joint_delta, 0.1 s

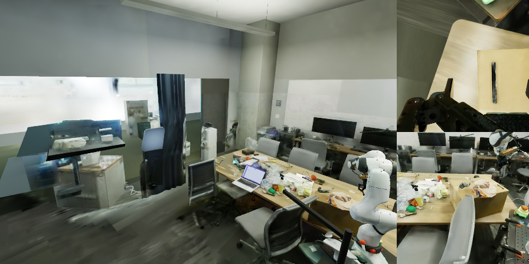R joints -27 15 -15 -104 -12 97 5, 342 -394 257, -46 6 -89, 63 72 -28, 88. Camera -878 1262 1215, 96 -12 -26, -12 -99 0

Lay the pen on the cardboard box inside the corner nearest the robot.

R506494496497497491497500
